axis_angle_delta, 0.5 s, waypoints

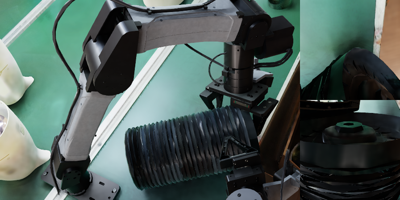R 161 84 84, 75 61 -27, -21 -17 -96, 98. L 258 115 63, -34 -9 -94, -15 -98 15, 98. Camera -114 -41 706, 43 45 -78, 48 -85 -22

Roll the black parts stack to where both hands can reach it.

right position: 4.5 -0.3 4.6; rotation: 0.40 -0.91 -0.07 5.4
left position: -0.4 -2.2 4.4; rotation: -0.61 0.37 0.70 10.7; gripper: 9.8
